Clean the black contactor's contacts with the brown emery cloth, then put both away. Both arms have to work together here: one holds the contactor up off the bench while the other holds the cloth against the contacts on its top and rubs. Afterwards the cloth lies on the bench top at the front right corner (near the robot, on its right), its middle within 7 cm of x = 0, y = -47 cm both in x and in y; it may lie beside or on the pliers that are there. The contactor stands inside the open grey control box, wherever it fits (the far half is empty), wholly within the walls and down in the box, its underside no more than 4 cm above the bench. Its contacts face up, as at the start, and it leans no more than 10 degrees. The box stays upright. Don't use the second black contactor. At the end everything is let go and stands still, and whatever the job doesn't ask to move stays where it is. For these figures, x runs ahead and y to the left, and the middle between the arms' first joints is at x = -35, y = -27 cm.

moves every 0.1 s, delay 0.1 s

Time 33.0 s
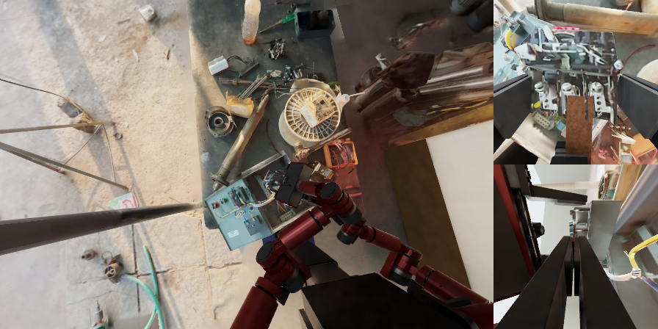C583 R544701252409500542501600501001e664713185 L532702260464592515541501591077e520663199

R494501487
R499500498
R503500507
R507500515
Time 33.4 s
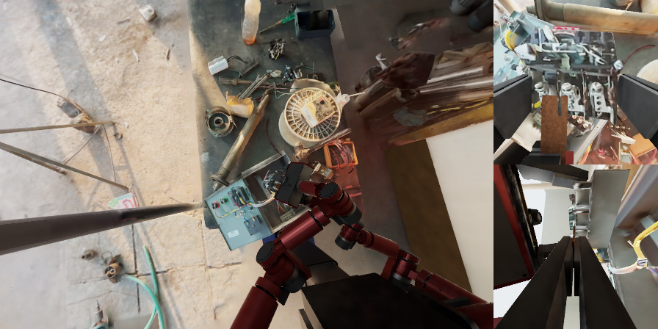C583 R542701250409500542501600501001e662713183 L532702260464592515541501591076e520663199

R509500519
R508501517
R506501513
R501500502
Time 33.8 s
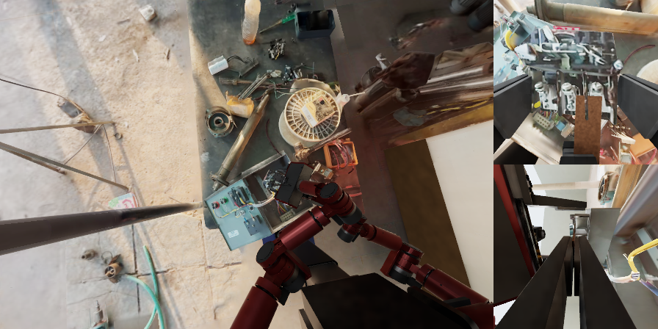C583 R545701256409500542500600501001e665713188 L532702260464592515541501591076e520663199

R497500494
R493500485
R491500480
R492501483
